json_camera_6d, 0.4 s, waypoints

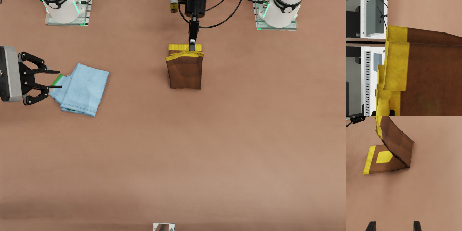R -335 -103 722, 59 -9 80, 9 99 5, 39. L 69 -248 924, -7 99 11, 3 -11 99, 12. Camera 1040, 0 -32 -95
{"right": {"position": [-0.335, -0.103, 0.722], "rotation": [0.803, -0.043, -0.594, 0.091, 0.995, 0.051], "gripper": 0.039}, "left": {"position": [0.069, -0.248, 0.924], "rotation": [-0.997, -0.076, 0.017, 0.025, -0.106, 0.994], "gripper": 0.012}}

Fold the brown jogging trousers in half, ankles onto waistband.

{"right": {"position": [-0.336, -0.103, 0.721], "rotation": [0.805, -0.037, -0.593, 0.085, 0.995, 0.052], "gripper": 0.038}, "left": {"position": [0.091, -0.293, 0.968], "rotation": [-0.999, -0.023, -0.025, -0.023, -0.069, 0.997], "gripper": 0.000}}
